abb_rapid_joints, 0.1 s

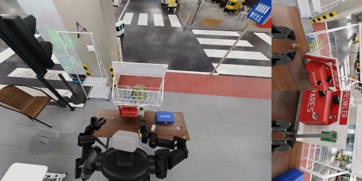R joints -39 -53 93 -123 -58 -6 -69, 449 -127 154, 92 6 -38, 11 -99 10, 12. L joints 19 21 27 -153 3 79 -46, 405 302 246, 76 -31 -57, -37 -93 0, 25. Camera -45 -56 1357, 62 2 -79, 5 -100 1
T_ROB_R: MoveAbsJ [-38.9,-53.5,93.0,-123.4,-58.4,-5.7,-68.6], vmax, fine, tool0;
T_ROB_R: g_MoveTo 12.1;
T_ROB_L: MoveAbsJ [18.8,21.5,26.5,-153.1,2.9,79.1,-46.2], vmax, fine, tool0;
T_ROB_L: g_MoveTo 25.2;

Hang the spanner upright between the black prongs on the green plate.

T_ROB_R: MoveAbsJ [-36.1,-44.4,89.5,-111.1,-55.1,-13.4,-68.7], vmax, fine, tool0;
T_ROB_R: g_MoveTo 0.0;
T_ROB_L: g_MoveTo 26.0;
